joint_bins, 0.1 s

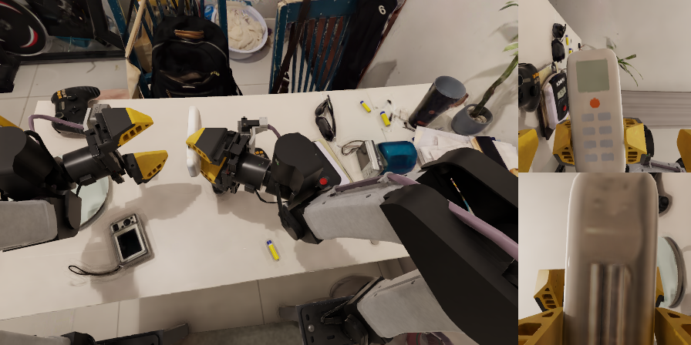R joints 26 96 25 67 -34 90, 314 32 174, 49 87 -4, -5 -2 -100, 54. L joints 6 101 30 70 75 -91, 339 105 182, 36 -93 0, 3 1 100, 93. Camera 56 -7 578, 44 -14 -88, -15 -98 8

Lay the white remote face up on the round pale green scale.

128 128 128 128 128 128 128 128 128 128 128 128 128 255
